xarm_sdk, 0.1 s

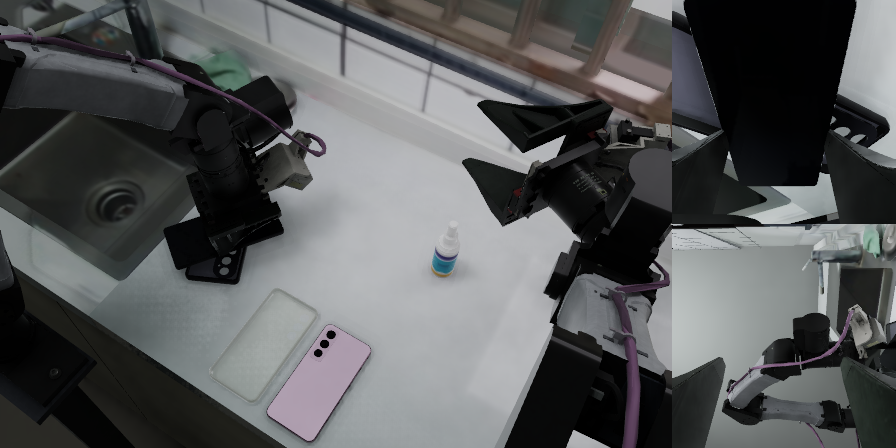R 423 -114 264, 48 88 0, -1 0 -100, 87. L 281 187 24, 8 -6 -99, -57 -82 0, 70. Camera -59 -235 769, 48 31 -82, 55 -84 0
right.set_servo_cartesian([423.3, -114.0, 263.9, -90.2, 0.6, -28.7])
right.set_gripper_position(849)
left.set_servo_cartesian([281.2, 187.0, 24.0, 179.8, -5.9, -34.4])
left.set_gripper_position(682)

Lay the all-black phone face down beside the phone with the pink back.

right.set_servo_cartesian([423.3, -114.0, 264.0, -90.2, 0.5, -28.7])
right.set_gripper_position(848)
left.set_servo_cartesian([281.2, 188.3, 27.4, 180.3, -6.2, -34.5])
left.set_gripper_position(291)
